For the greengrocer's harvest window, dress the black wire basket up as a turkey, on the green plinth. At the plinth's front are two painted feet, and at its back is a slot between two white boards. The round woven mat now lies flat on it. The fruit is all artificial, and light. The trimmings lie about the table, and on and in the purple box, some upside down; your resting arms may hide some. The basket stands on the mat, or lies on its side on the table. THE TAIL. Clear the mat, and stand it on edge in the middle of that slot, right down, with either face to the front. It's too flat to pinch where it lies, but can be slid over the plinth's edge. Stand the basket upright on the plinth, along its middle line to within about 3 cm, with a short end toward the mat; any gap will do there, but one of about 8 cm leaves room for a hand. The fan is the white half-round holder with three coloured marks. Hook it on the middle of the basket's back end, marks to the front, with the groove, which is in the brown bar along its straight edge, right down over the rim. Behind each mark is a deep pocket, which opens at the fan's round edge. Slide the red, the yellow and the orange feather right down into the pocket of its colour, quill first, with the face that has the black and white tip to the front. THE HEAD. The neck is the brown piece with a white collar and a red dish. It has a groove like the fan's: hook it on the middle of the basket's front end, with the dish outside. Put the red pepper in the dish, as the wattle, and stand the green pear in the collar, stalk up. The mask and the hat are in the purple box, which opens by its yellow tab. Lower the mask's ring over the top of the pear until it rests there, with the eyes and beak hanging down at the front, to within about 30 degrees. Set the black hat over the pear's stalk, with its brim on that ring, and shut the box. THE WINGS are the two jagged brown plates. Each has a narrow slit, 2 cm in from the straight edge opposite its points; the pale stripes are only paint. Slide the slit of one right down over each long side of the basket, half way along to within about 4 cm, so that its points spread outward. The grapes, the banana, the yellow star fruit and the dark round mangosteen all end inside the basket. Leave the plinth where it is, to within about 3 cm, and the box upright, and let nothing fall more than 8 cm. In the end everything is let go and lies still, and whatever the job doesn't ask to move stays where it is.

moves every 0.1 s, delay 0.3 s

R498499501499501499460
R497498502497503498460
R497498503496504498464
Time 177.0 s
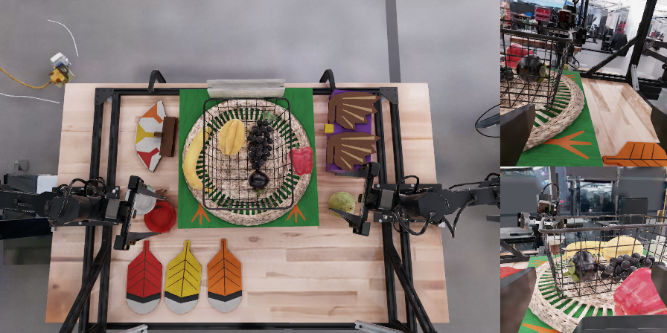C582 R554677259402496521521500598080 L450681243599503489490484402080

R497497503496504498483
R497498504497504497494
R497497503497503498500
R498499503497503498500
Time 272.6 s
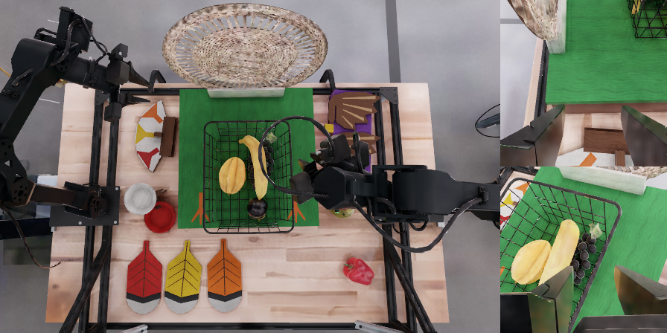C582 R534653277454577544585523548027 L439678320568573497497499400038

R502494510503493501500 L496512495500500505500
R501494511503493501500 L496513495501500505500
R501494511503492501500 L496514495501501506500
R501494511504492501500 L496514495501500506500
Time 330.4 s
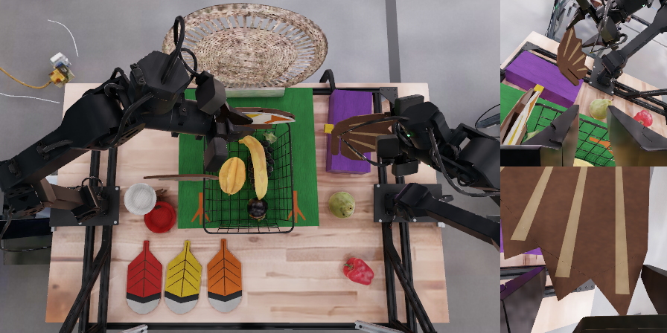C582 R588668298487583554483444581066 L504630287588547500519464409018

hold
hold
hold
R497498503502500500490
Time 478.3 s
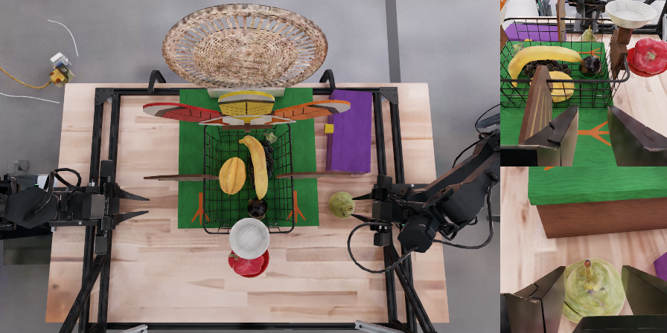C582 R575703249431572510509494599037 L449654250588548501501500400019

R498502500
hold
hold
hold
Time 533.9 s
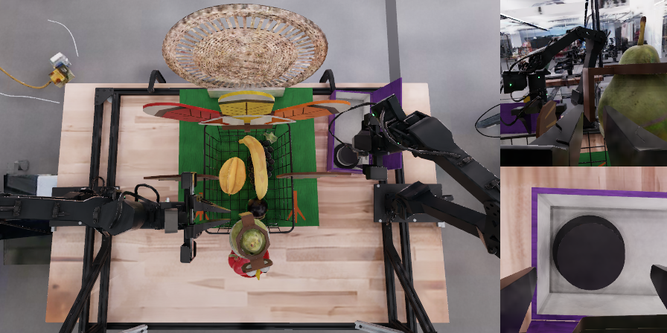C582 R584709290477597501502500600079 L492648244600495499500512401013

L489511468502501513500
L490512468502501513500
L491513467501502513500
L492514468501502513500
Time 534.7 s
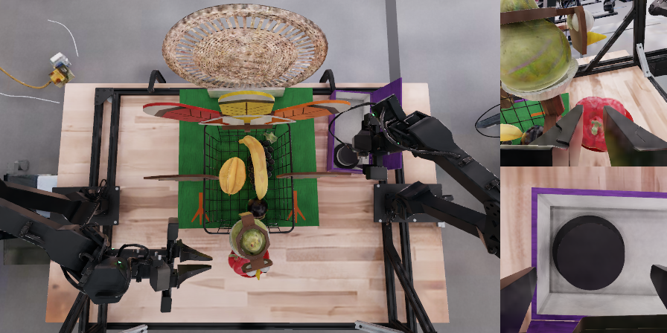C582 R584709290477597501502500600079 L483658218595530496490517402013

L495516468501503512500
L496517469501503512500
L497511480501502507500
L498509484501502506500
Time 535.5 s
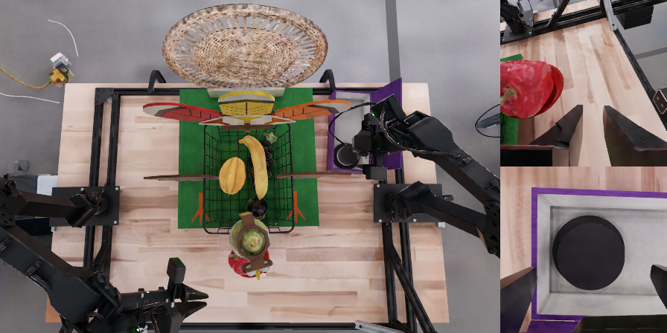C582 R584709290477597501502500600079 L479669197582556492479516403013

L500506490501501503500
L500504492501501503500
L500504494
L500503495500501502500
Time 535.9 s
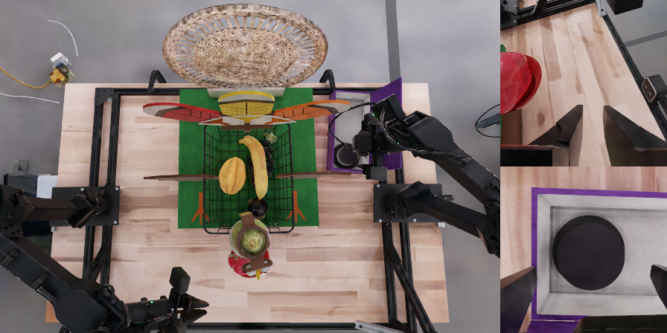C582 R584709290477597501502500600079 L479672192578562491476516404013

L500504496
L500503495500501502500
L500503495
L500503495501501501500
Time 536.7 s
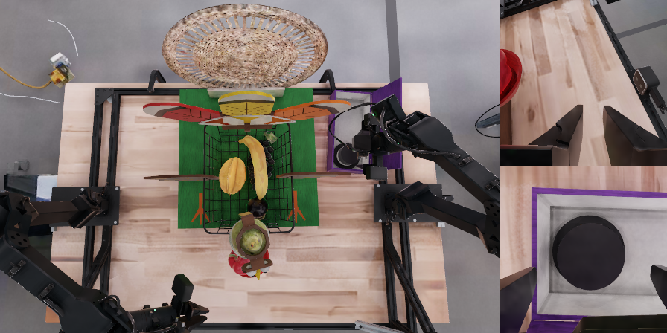C582 R584709290477597501502500600079 L479675188574566490473516405013

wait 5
R498507501
R494522501
R492534500499501499500
R493529500
R497514499
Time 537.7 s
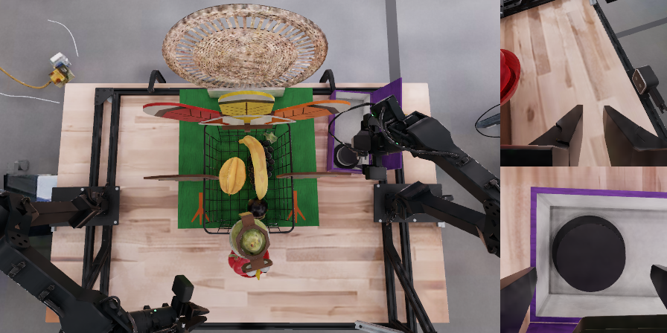C582 R583711290477597501502500600079 L479675188574566490473516405013

R500504500
hold
hold
hold
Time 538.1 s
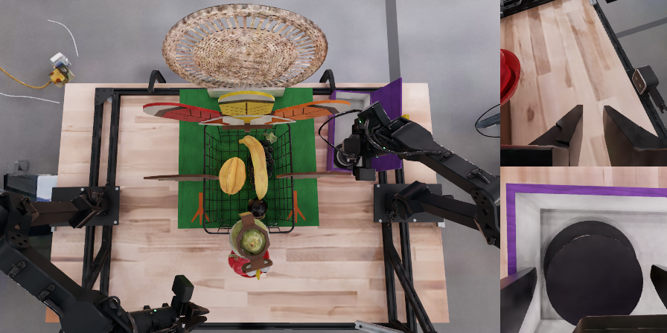C582 R581720290477597501503500600079 L479675188574566490473516405013

hold
R500500499500500500460
R500500499500500500460
R500500500500500500460
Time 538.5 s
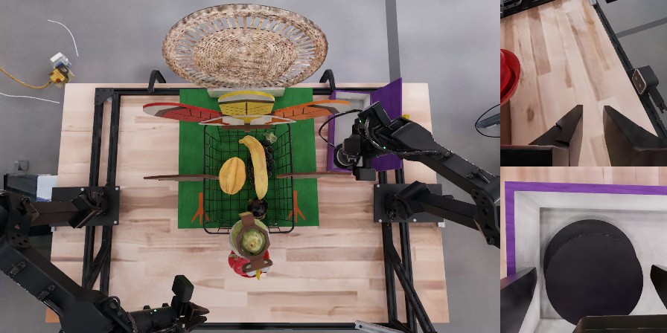C582 R581720290477597501503500600079 L479675188574566490473516405013

R500499501500500500460
R499499500500500500460
R499500500500500500460
hold
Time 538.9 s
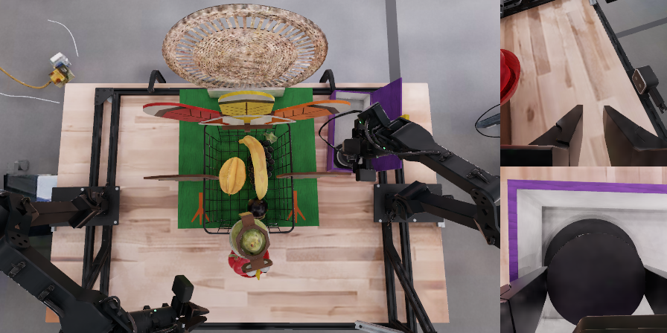C582 R581720289478597500503500600061 L479675188574566490473516405013

hold
hold
hold
R500494501
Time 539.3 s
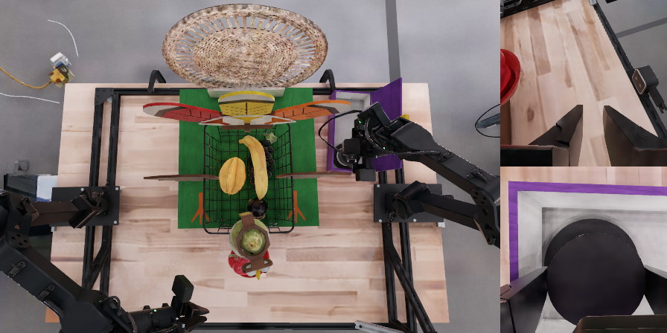C582 R581720289478597500503500600061 L479675188574566490473516405013

R501488500
R501484499
R500484499
R500485500
R500486500
R500487498
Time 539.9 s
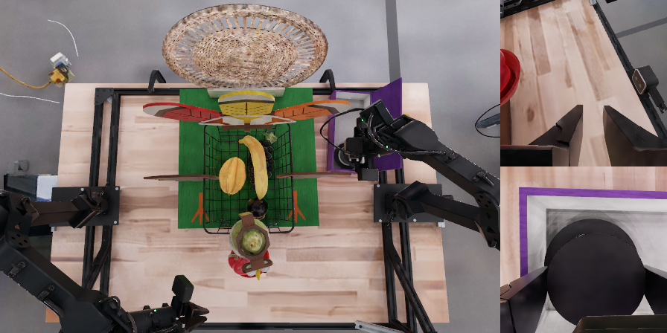C582 R581716289478598500503501600061 L479675188574566490473516405013

R500486496500499501490
R500485495
R500486494500498500490
R500486494
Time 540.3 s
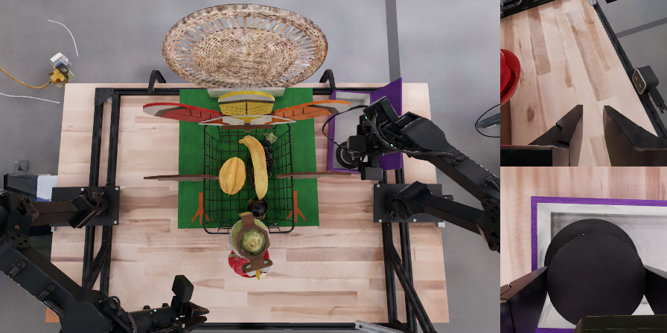C582 R581709289478597500503500600061 L479675188574566490473516405013

R500486493499498501490
R501486494
R500488492499498501490
R499490490499497501490
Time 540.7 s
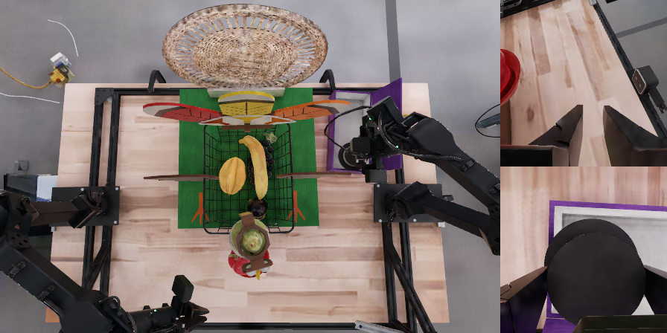C582 R581704286477597499501501600061 L479675188574566490473516405013

R499490489499497502490
R499490488499497501490
R499490487499497501490
R499491487499497501490
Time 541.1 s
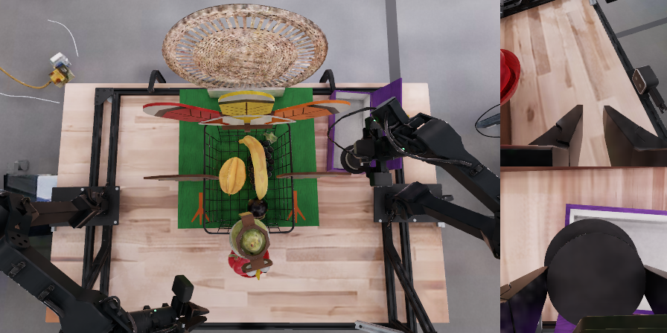C582 R581700283476597497498502600061 L479675188574566490473516405013

R500491488499498502490
R499492489499498502490
R498492489499497501490
R497492488499497501490
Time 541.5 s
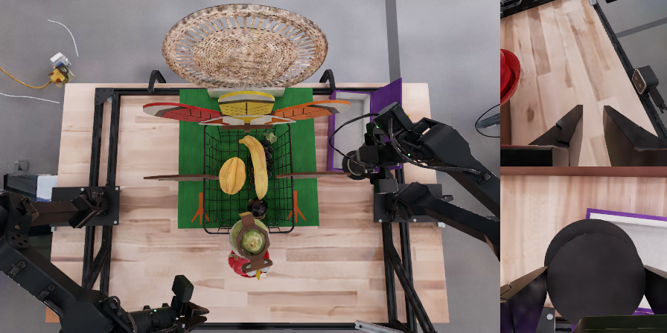C582 R581696279475597495494503600061 L479675188574566490473516405013

R497492487499497502490
R497492487499497502490
R497492487499497502490
R497492487499497502490
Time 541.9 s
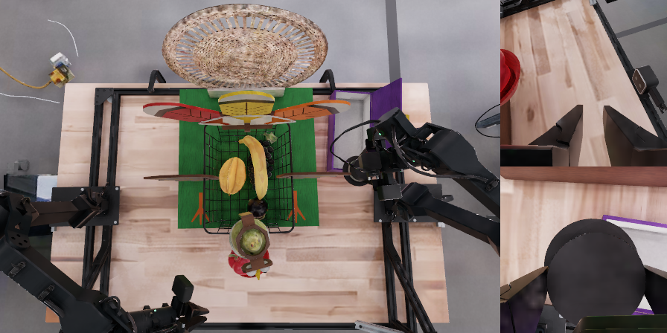C582 R580693274473596493490504599061 L479675188574566490473516405013

R497492486499497502490
R497492488499497502490
R496493488499497502490
R496494488499497502490
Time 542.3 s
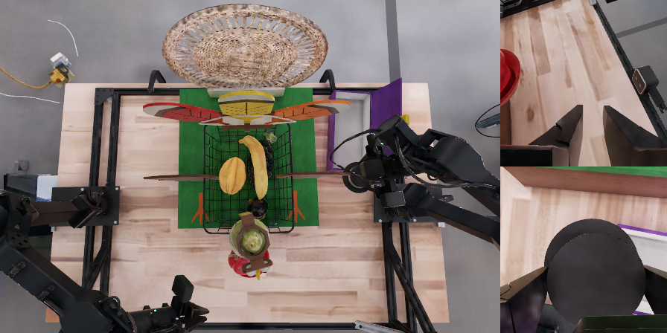C582 R579690269471595491486505599061 L479675188574566490473516405013

R495494486499497502490
R495493487499498503490
R495493487499497503490
R495493487499497502490
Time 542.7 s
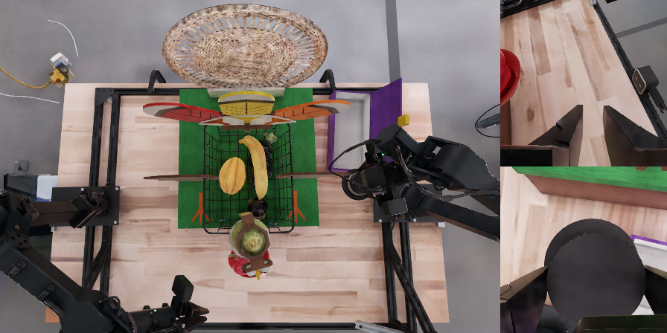C582 R578688264469594488481506598061 L479675188574566490473516405013

R495494486499497502490
R496494488499498502490
R495494488499497503490
R494494488500497503490
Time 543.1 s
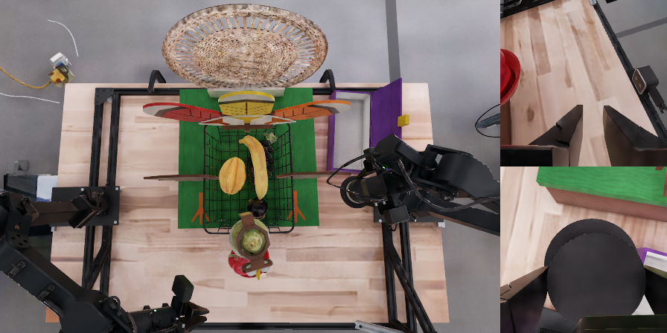C582 R575685258467593486477507597061 L479675188574566490473516405013

R494495487500497502490
R494495487499498502490
R494494487499497503490
R494494487499497503490
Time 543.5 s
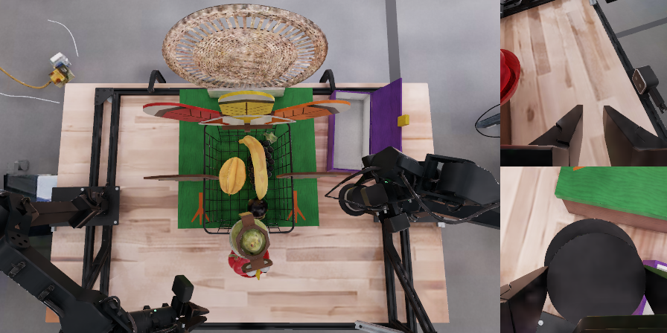C582 R574683254464592484474506596061 L479675188574566490473516405013

R493495487499497503490
R494495488499498503490
R494495488500498503490
R493496487500498502490
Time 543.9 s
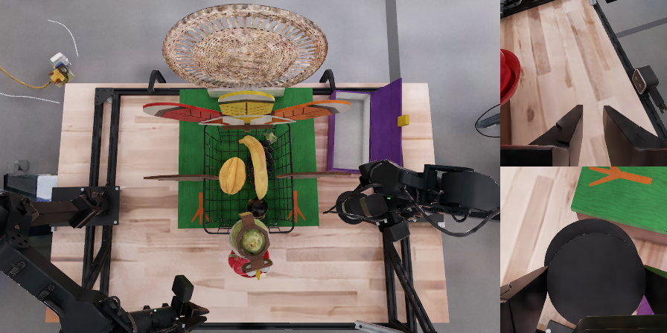C582 R571681249462591482470506595061 L479675188574566490473516405013

R493496487500498503490
R493496487499498503490
R493496487499497502490
R493497487500497502490
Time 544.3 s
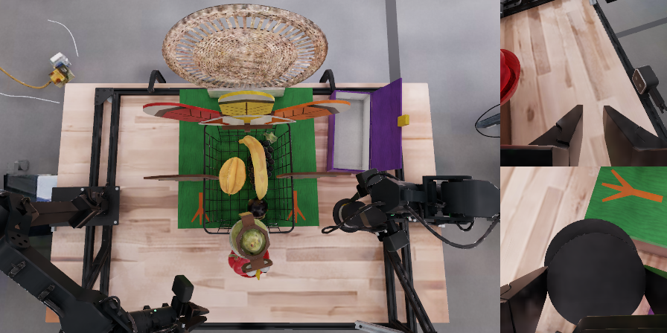C582 R569680244459589480467505594061 L479675188574566490473516405013

R493497487500497503490
R493496489500498503490
R493497489500498502490
R492497488500498502490
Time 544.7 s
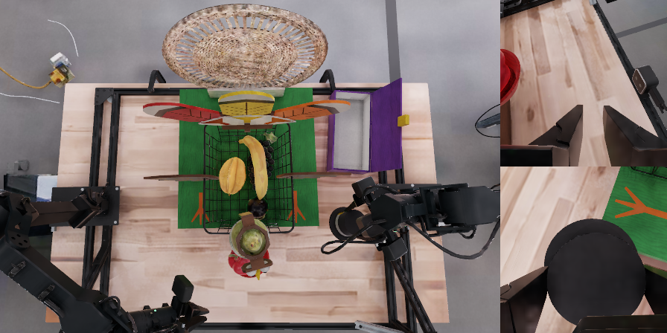C582 R565678238456587479463504593061 L479675188574566490473516405013

R492498487500498503490
R492498487500498503490
R492498488500498503490
R492498488500498502490
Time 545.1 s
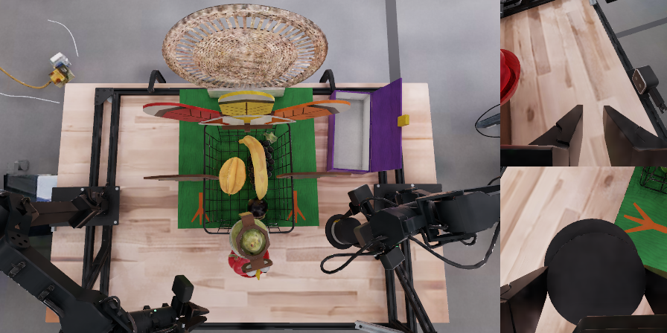C582 R563677234455586477460503592061 L479675188574566490473516405013

R492497487500498503490
R493497488500498503490
R492498489
R491498489501499502490
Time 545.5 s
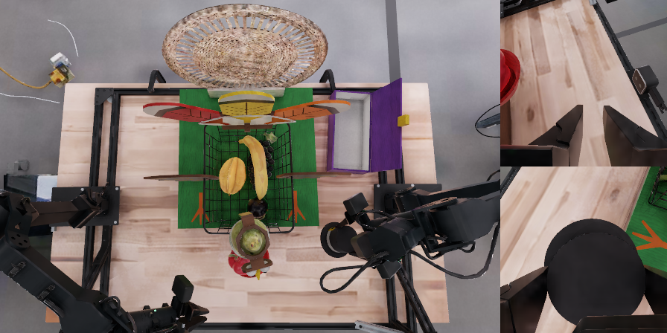C582 R560677229452584476457501590061 L479675188574566490473516405013

R491498488501498503490
R491498488501498503490
R491498488500498503490
R491498487500498503490
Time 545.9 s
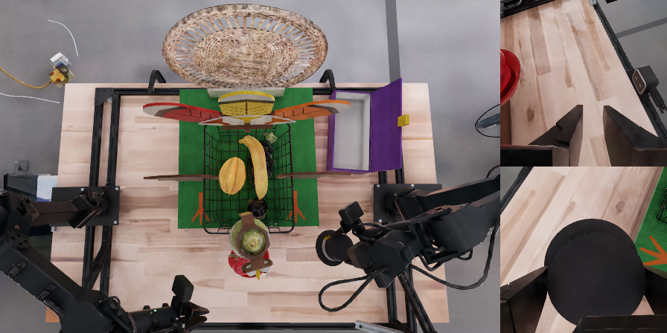C582 R556676224449583476455498589061 L479675188574566490473516405013

R491499488501498503490
R492499489501499503490
R492499489501499503490
R491499489501499503490
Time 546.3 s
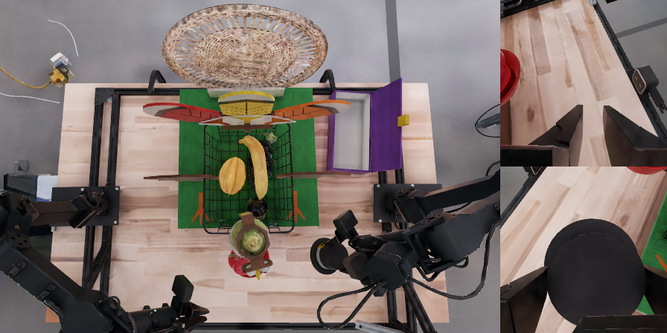C582 R552676219447581475452496588061 L479675188574566490473516405013

R490499489501498503490
R491499488501498502490
R491499488501498502490
R490499488501499503490
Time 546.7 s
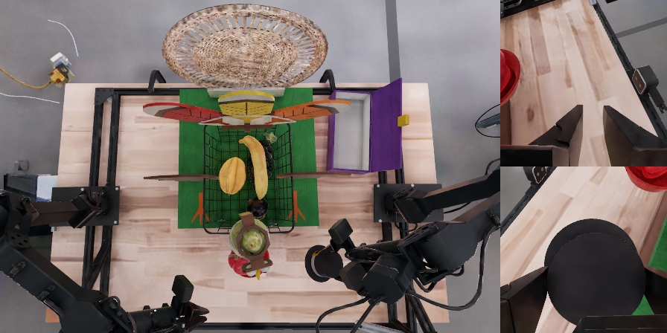C582 R549676215444579475451493587061 L479675188574566490473516405013

R490499488501499503490
R491499490501499503490
R491499490502498503490
R490501490502499502490
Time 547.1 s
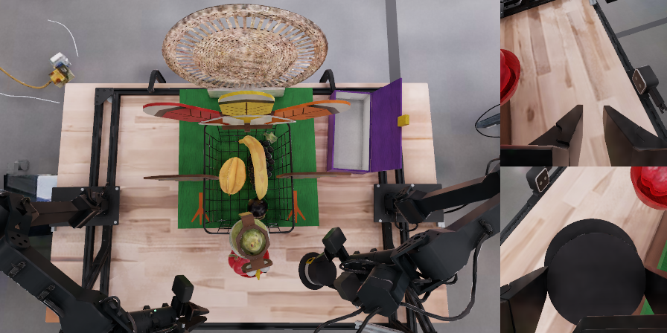C582 R545676210442577475449490586061 L479675188574566490473516405013

R490501489502499502490
R489500489502499503490
R489500489502499503490
R489500489502499503490
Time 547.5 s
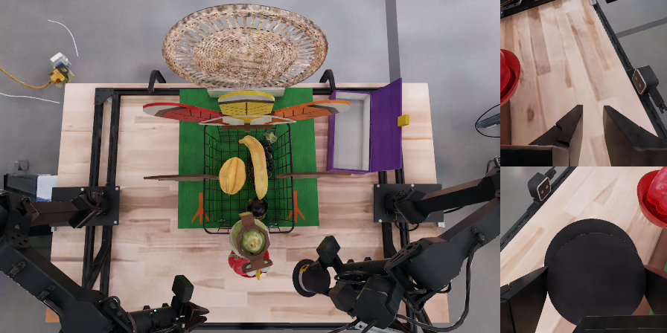C582 R541676206440576476448486585061 L479675188574566490473516405013

R490499489502499503490
R491500490502499502490
R490500491502499502490
R489500491503499502490
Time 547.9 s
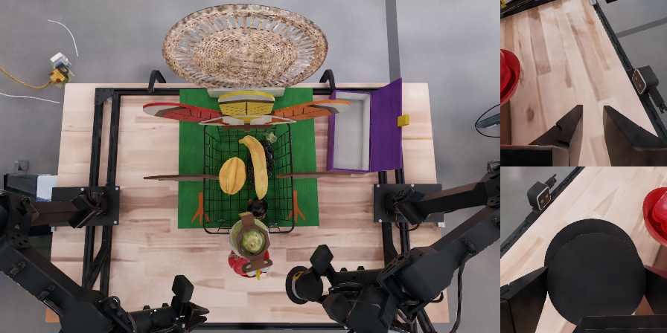C582 R537676202437574477448482583061 L479675188574566490473516405013

R488500490503499503490
R488500490503499503490
R488500491503499502490
R488500491503499502490
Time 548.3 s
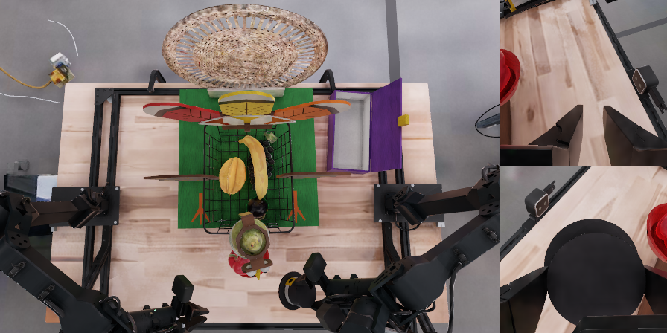C582 R533677198436574479448478582061 L479675188574566490473516405013

R488500490503499503490
R489501491502499502490
R489500492503499502490
R488500493504499502490
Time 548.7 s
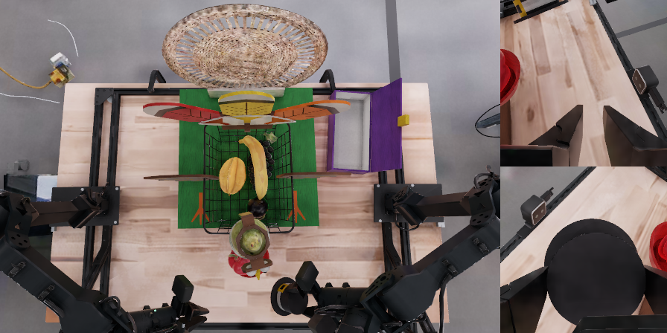C582 R529677195434572481447473580061 L479675188574566490473516405013

R487501493504499502490
R487501493504500502490
R486501493504500502490
R486501493504500502490
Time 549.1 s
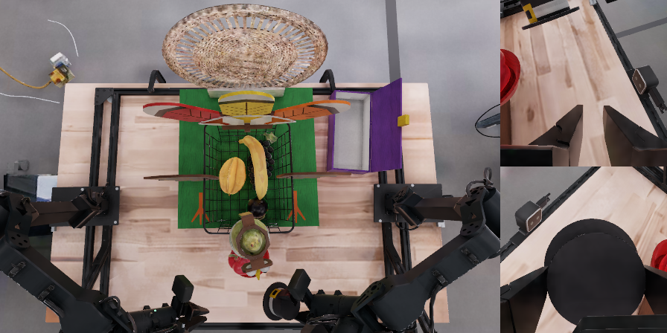C582 R524678192432571483447467578061 L479675188574566490473516405013

R487501493504499502490
R489500494503499502490
R488500495504500502490
R486500496504500502490
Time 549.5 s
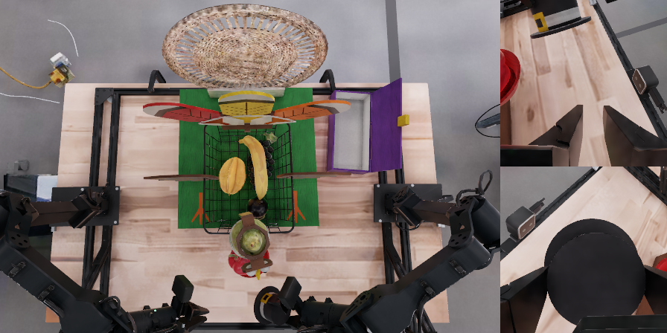C582 R518678189430570487448461576061 L479675188574566490473516405013

R485502496505500501490
R485501496505500501490
R486501497505500501490
R486501496505500501490
